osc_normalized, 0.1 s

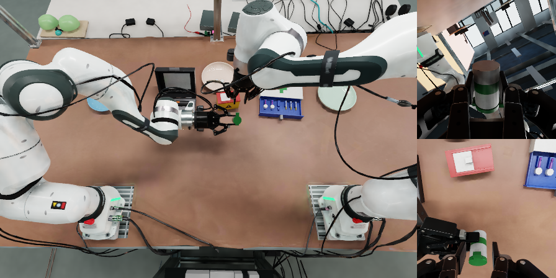R 379 -78 267, -12 -1 -99, -3 -100 1, 39. L 337 -61 176, -2 -100 -1, 88 -2 47, 34. Camera -11 32 940, 33 2 -95, -1 -100 -3

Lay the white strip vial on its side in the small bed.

[-0.002, 0.002, 0.002, 0.001, -0.004, 0.004, 0.11, 0.000, 0.000, 0.000, -0.001, -0.031, 0.000, 1.00]
